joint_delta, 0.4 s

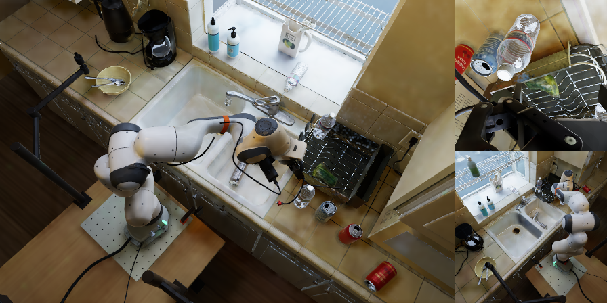R joints -45 -9 5 -118 -5 135 -11, 464 -418 241, 28 -34 -90, 47 86 -18, 88. Camera -113 -530 1410, 35 28 -89, 64 -77 1

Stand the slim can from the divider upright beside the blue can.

R515621593367522647403499
